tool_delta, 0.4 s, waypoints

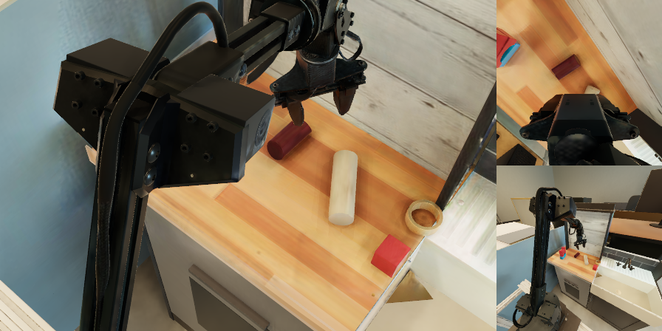R 76 542 438, 9 99 8, 97 -10 24, 42. Camera 657, 0 83 55, 100 0 0

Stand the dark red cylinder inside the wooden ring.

R508484510478492446505
